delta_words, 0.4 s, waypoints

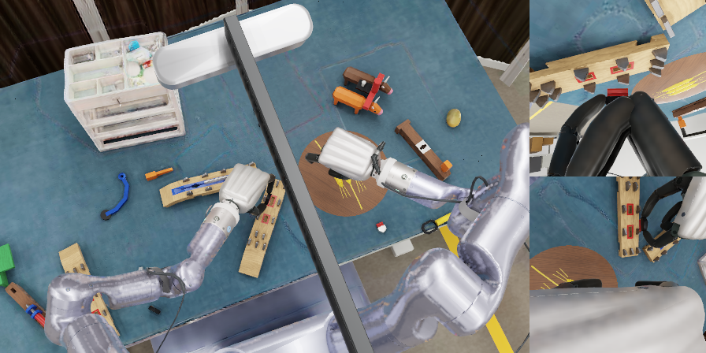R 121 1104 438, -41 91 -2, -86 -38 34, 39, tips -15 95 117, -32 123 143, -31 74 86, -43 74 67, -58 71 57. L 3 1194 398, 61 78 -11, 37 -16 91, 25, tips 19 96 116, 44 113 141, 34 77 77, 47 83 63, 62 81 51. Camera 1262, 0 94 35, 100 0 0

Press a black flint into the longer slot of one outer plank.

R tipaway 0 open 6t500500499i500500500m500500500 L right 11 down 10 away 7 tipnear 4 ccw 3 tipright 4 close 25t500500500i500501500
